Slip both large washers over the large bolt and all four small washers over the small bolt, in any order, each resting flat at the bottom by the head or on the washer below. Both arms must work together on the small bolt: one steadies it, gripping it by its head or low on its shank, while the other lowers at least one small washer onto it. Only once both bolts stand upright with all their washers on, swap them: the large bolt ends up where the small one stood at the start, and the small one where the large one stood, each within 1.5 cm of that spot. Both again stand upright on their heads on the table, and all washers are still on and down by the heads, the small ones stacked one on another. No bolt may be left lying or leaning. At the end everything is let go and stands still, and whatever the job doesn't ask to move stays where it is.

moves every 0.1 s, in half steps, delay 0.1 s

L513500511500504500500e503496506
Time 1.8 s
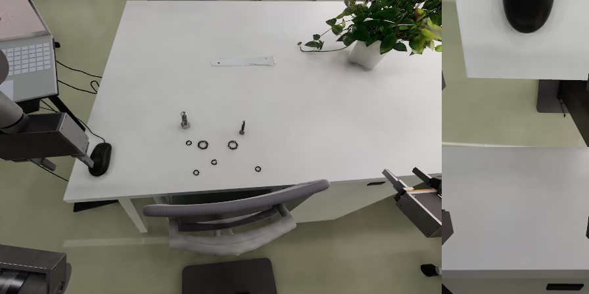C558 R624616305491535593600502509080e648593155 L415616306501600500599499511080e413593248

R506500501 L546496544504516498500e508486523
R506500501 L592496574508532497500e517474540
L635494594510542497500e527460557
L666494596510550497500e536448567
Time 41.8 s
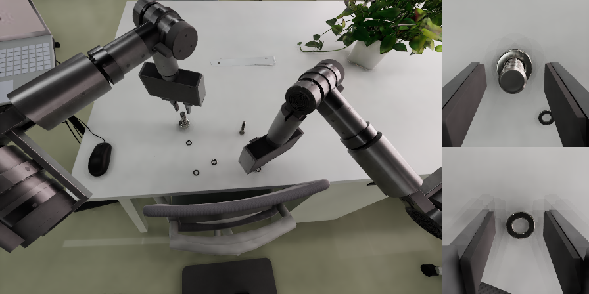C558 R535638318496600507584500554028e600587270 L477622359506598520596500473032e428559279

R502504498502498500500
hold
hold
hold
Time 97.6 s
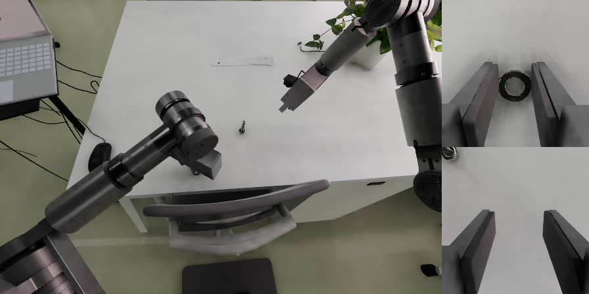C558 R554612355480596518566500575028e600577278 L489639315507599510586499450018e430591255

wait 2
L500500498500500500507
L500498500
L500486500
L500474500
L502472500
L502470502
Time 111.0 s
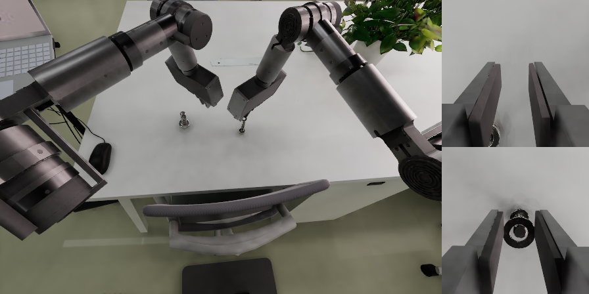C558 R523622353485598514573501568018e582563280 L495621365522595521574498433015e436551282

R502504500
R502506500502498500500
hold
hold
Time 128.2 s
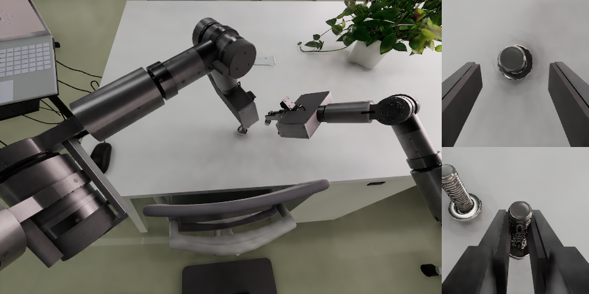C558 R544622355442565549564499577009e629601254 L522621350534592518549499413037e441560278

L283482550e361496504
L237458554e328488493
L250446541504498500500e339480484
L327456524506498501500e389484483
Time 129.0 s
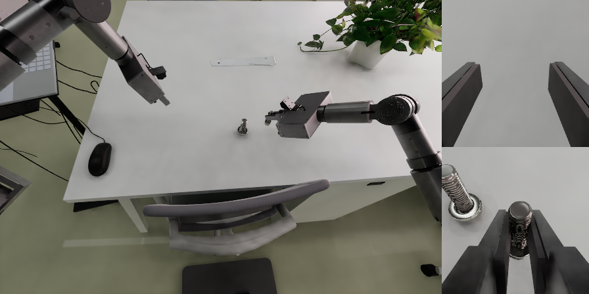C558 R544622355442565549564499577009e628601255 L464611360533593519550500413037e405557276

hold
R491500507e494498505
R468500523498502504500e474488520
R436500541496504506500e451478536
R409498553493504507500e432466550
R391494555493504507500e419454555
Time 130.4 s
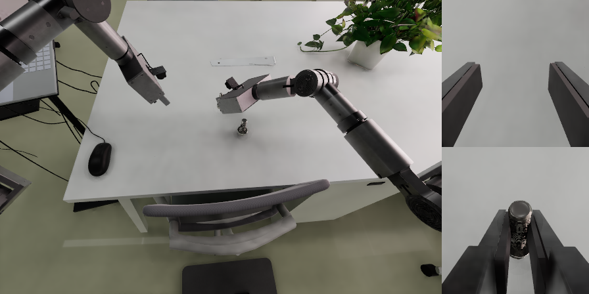C558 R505622373441565548568507573009e598583273 L464611360533593519550500413037e405557276

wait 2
R481506492500502498500e486494499
R434518472500504496500e458488494
R386526448502502494500e431478488
R365524432507500493500e417474481
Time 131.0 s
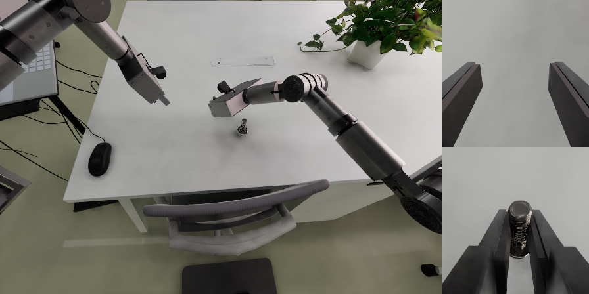C558 R496625370444566550570506571009e593582272 L464611360533593519550500413037e405557276

R377512435510498495500e425474480
R416502453508498497500e451482484
R464500479e477492492
R490498495
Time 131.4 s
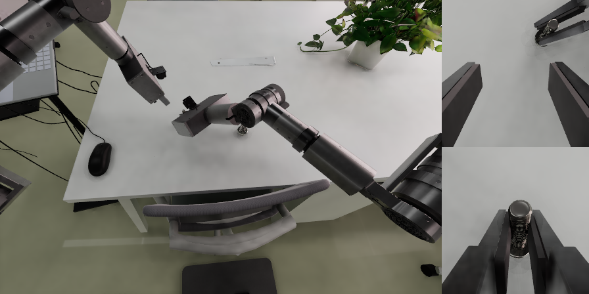C558 R475628359446565553570500571009e580577269 L464611360533593519550500413037e405557276

hold
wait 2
R500508498
R501518494
R500516496
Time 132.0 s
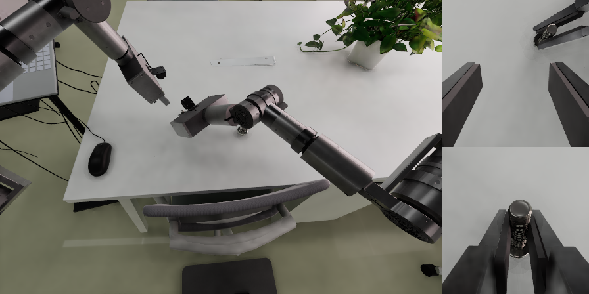C558 R475628359446565554570500571009e579577268 L464611360533593519550500413037e405557276

R500512498
R500508500
R500506500
R500504500
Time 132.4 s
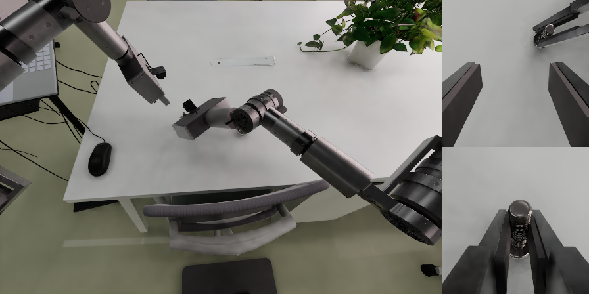C558 R476631359446565554571499571009e580578268 L464611360533593519550500413037e405557276

R500504500
hold
hold
R500500498500500500520
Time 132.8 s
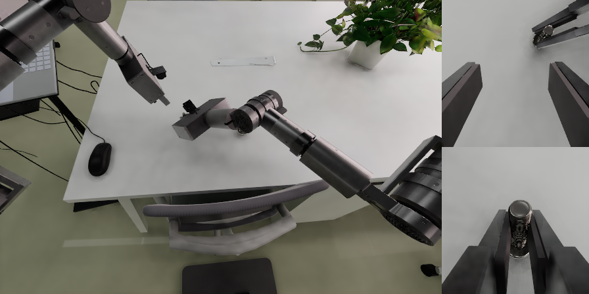C558 R475631359446565554571500571009e579578268 L464611360533593519550500413037e405557276

R500500498500500500520
R500502500500500500507
hold
hold
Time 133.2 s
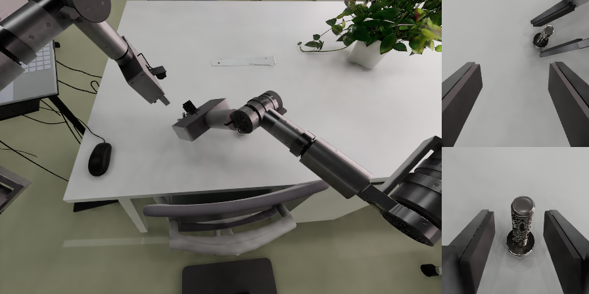C558 R475632359446565554571500571029e580578267 L464611360533593519550500413037e405557276

hold
R507492493
R513484487
R513480487
R515482487
R515482487
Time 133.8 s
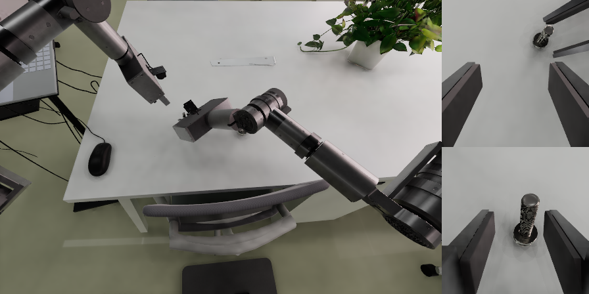C558 R477628356446565554570500571029e583581267 L464611360533593519550500413037e405557276

R509490493
R509490493
R513484487
R515482487
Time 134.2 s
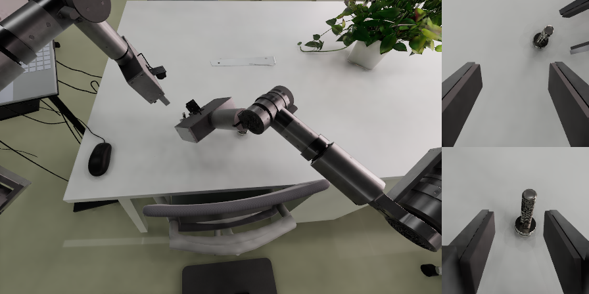C558 R479625353446565554570500571029e586583266 L464611360533593519550500413037e405557276

R515482487
R515482487e525508508
R509490493e521502512
R512488497
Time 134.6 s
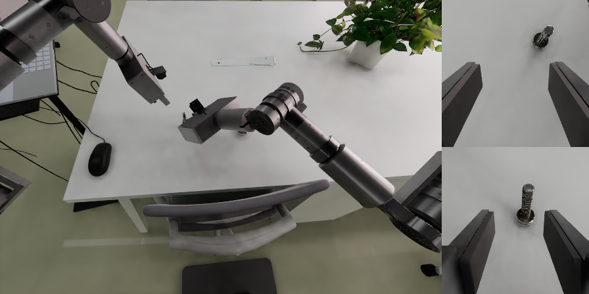C558 R482622350446565554570500571029e590586266 L464611360533593519550500413037e405557276

R515482489
R515480487
R515482487
R515482487
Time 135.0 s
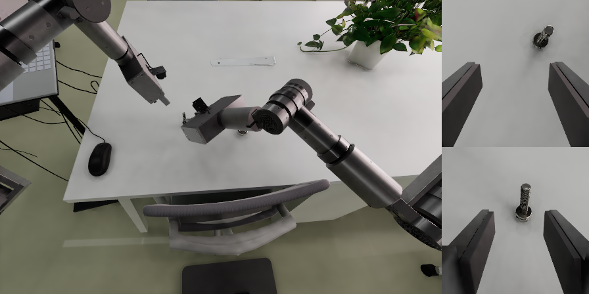C558 R484618348446565554570500571029e593587267 L464611360533593519550500413037e405557276

R508490495
hold
hold
hold
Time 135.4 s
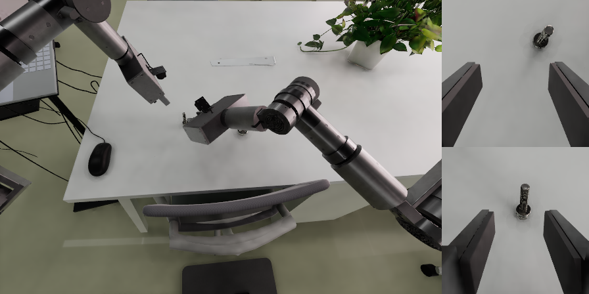C558 R486616346446564554570500571029e594588266 L464611360533593519550500413037e405557276

hold
hold
hold
hold
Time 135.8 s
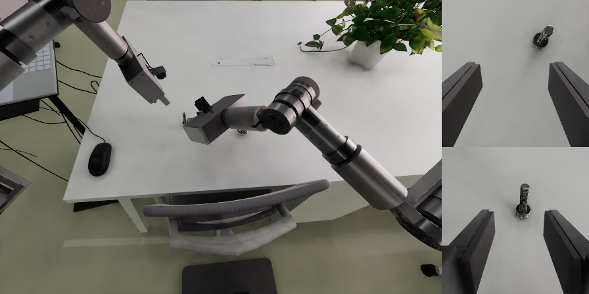C558 R486616346446564554570500571029e594588266 L464611360533593519550500413037e405557276

hold
hold
hold
hold
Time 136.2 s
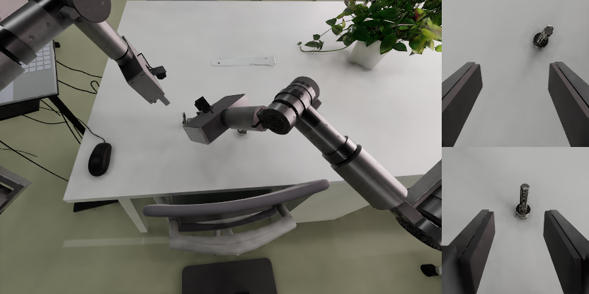C558 R486616346446565554570500571029e594588266 L464611360533593519550500413037e405557276

hold
hold
hold
hold
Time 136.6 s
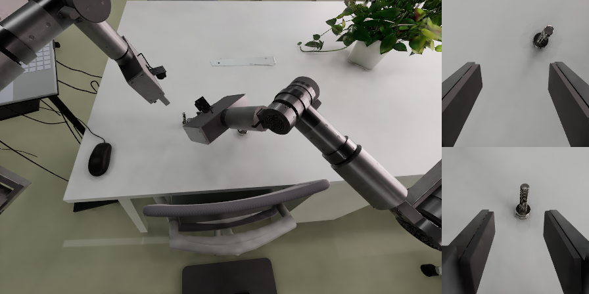C558 R486616346446565554570500571029e594588266 L464611360533593519550500413037e405557276

done
